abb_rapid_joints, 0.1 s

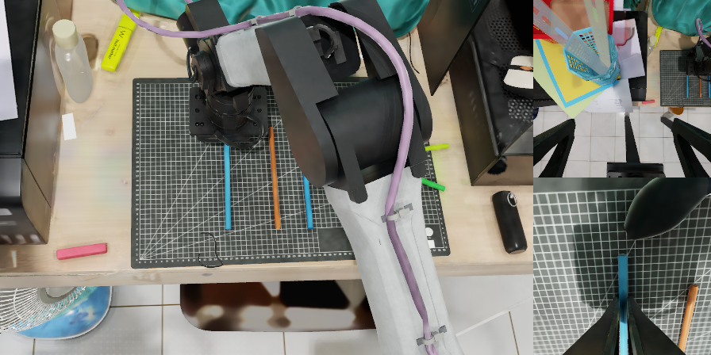R joints 23 147 92 -28 5 23, 431 -54 20, 15 -3 -99, -1 -100 3, 6. L joints 13 74 92 -80 5 11, 272 268 452, 47 2 -88, 3 -100 -1, 90. Camera -2 -1 845, 40 -12 -91, -5 -99 11
T_ROB_R: MoveAbsJ [22.8,146.8,91.9,-27.9,4.7,22.7], vmax, fine, tool0;
T_ROB_R: g_MoveTo 6.3;
T_ROB_L: MoveAbsJ [13.0,74.4,91.5,-79.8,5.1,10.5], vmax, fine, tool0;
T_ROB_L: g_MoveTo 89.6;

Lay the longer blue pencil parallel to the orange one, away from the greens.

T_ROB_R: MoveAbsJ [22.7,146.6,91.2,-26.3,3.4,21.8], vmax, fine, tool0;
T_ROB_R: g_MoveTo 0.0;
